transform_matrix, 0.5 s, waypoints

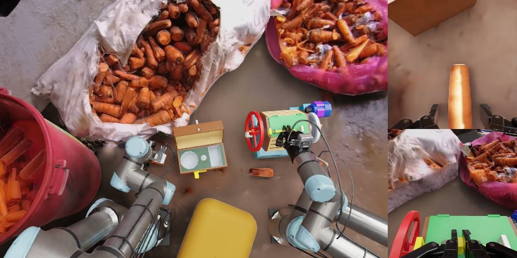R 381 -259 236, 77 4 -64, 6 -100 0, 11. L 305 298 16, 0 0 -100, -95 32 0, 63. Camera 136 112 1256, 24 -1 -97, -2 -100 1
right matrix: 0.638 0.060 0.767 0.381 0.041 -0.998 0.044 -0.259 0.769 0.004 -0.640 0.236; gripper: 0.011
left matrix: -0.321 -0.947 -0.005 0.305 -0.947 0.321 0.000 0.298 0.002 0.004 -1.000 0.016; gripper: 0.063

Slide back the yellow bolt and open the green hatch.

right matrix: 0.856 0.059 0.513 0.396 0.048 -0.998 0.036 -0.258 0.515 -0.006 -0.857 0.256; gripper: 0.000
left matrix: -0.321 -0.947 -0.004 0.305 -0.947 0.321 0.000 0.298 0.002 0.004 -1.000 0.016
